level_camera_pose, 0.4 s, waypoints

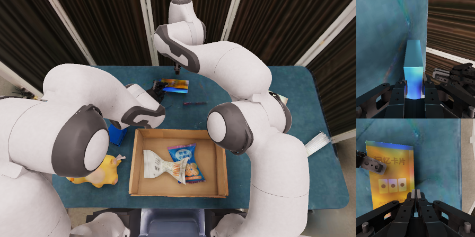R -1 791 551, -4 98 -18, 11 19 98, 1. L -62 817 473, 52 46 72, 5 -86 51, 20. Camera 874, 0 93 36, 100 0 0
R500698388496598482511519598001 L485704368552546572505414551020

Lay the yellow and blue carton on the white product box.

R505678380478589460519544588055 L485692361561540569507411545000
